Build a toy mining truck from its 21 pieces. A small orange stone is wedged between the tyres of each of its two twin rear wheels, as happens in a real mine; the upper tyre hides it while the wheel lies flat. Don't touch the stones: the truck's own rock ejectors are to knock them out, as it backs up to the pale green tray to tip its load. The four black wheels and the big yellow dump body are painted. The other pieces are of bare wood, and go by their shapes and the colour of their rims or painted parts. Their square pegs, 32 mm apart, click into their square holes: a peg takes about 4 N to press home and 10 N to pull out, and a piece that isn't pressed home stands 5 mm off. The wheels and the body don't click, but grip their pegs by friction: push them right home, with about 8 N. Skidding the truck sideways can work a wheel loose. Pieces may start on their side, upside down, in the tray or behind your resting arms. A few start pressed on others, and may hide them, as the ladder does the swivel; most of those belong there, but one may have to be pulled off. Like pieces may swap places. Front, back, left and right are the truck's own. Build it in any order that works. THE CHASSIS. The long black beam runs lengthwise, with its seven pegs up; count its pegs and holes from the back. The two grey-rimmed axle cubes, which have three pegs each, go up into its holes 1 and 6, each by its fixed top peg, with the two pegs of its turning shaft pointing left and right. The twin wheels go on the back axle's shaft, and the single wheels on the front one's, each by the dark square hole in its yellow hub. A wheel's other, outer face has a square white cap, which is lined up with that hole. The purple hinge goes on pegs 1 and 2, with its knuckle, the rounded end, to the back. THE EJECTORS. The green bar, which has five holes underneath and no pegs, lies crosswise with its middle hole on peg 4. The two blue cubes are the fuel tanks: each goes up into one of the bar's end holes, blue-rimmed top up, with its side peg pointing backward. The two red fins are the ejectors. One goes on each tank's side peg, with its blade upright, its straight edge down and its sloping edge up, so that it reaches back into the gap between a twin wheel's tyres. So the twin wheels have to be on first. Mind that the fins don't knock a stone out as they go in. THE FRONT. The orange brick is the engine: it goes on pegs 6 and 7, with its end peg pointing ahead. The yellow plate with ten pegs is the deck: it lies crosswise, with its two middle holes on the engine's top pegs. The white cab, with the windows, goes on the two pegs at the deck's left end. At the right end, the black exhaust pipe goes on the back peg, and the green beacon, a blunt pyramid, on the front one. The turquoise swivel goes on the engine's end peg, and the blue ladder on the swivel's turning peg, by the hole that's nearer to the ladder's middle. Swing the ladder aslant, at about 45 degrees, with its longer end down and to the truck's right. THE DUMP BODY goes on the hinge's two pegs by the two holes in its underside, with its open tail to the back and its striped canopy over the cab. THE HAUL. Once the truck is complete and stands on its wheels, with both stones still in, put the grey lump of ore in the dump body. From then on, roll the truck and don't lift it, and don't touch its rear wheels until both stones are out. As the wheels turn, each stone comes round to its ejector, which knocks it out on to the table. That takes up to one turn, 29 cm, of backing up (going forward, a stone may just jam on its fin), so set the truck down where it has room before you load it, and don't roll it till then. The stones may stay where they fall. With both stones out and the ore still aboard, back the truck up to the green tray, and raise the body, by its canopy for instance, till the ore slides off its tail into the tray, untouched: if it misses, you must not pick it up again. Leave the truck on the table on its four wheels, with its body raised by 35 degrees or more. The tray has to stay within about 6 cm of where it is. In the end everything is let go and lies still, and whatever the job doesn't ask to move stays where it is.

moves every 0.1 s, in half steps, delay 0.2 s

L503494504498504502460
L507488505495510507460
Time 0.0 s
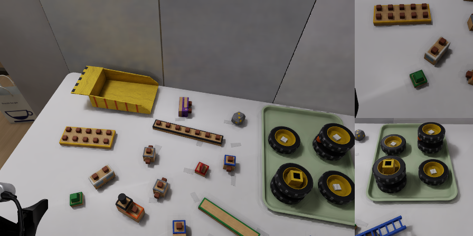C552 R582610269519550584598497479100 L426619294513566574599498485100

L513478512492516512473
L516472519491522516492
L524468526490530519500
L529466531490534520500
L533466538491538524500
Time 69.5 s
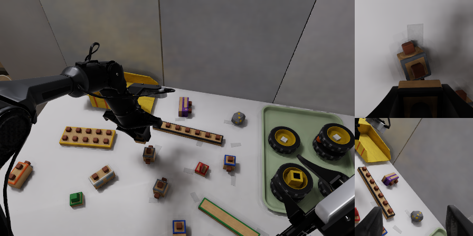C552 R545600304462519591572445542050 L475649351524597496590477463030

R566504511479536508500 L416518526497476525490
R557508508481530506500 L429514521498480521490
R554518505477530509500 L430516519498482521490
R558526504471534510500 L428516519500482520490
R559538498466536511500 L438526515499484516490
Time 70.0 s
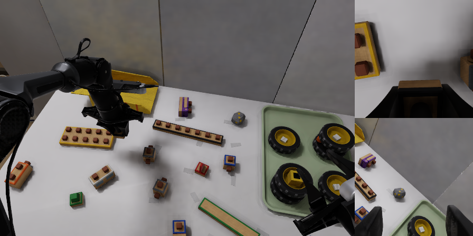C552 R558598306482527595583452529050 L458652357507600498598492479030

R556550494462536512500 L450536513499488513490
R550560485460534515500 L469538507500494508490
R543564479459532517500 L482536502
R533566471459528521500 L491526498
R525566464459526521500 L494516499
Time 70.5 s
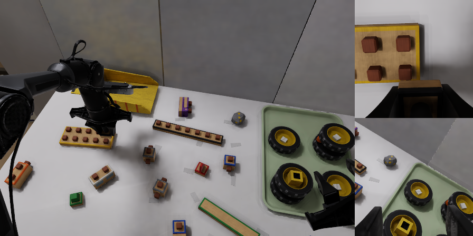C552 R568605305499546589592465518050 L448656360499600497599501488030

R515548472470516514500 L495510497
R508542472474512512500 L495510497
R504538471478510513500 L495510497
R502536471480508512500 L495510497
R500534471482506512500 L495508497
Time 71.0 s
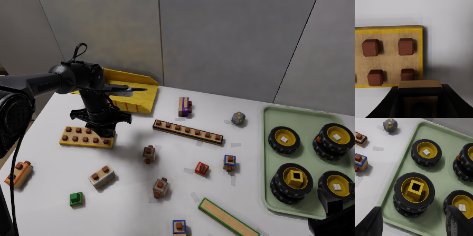C552 R571614300503563578598482511050 L448658360499600498599501488030

R499530474486504509500 L495508497
R497530474488504509500 L495508497
R497530476487504507500 L497506496
R500526480489502504500 L497506496
R498524480489502506500 L498506498
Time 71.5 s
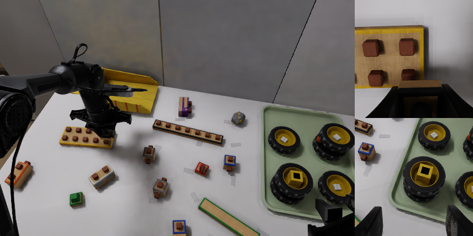C552 R570617296500568573599491508050 L448658360499600498599501488030

R494524481491500506500 L498506498
R494526479491500506500 L498506498
R498524482491500504500 L498504498
R501520485492500502500 L498504498
R502516489494500499500 L498504498
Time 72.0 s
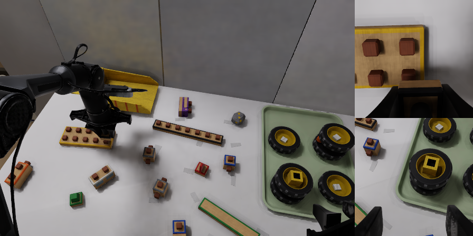C552 R569619294497570572600496507050 L448658360498600498599501488030

R500516490493500497500 L498504498
R502516489493500497500 L498504498
R504516491493500497500 L498504498
R504516491493498495500 L498504498
R502516491493498497500
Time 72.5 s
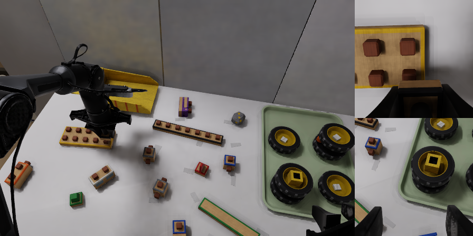C552 R569620294497570571600499506050 L448658360498600498599502488030

R502516491493500497500
R502514491493500497500
R502514491494500499500
R504516491493500497500
R502516491493498497500
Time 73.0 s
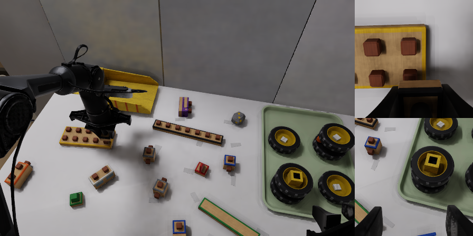C552 R569620294497570571600498506050 L447659360498600497599502488030

R502514491493500497500
R502514491493500497500
R502514491494500499500
R502514491495498497500
R500514492495498497500
